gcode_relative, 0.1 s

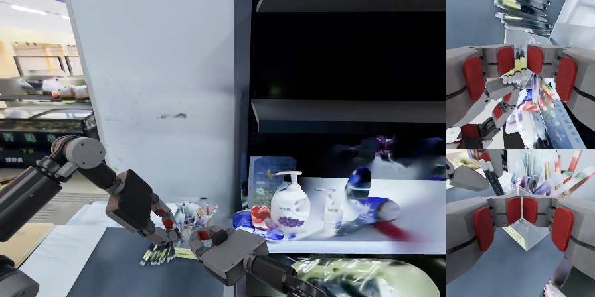R 600 91 110, 70 58 -42, 64 -77 0, 8. L 605 176 118, 27 -41 -87, 96 12 25, 15. Base. Camera 65 1 674, 91 1 -41, 1 -100 0

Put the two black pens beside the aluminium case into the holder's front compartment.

T1 G91 G1 X0.0 Y0.0 Z0.0 A0.0 B0.0 C0.0 S7.4
T2 G91 G1 X0.1 Y0.1 Z-1.2 A0.0 B0.0 C0.0 S14.7
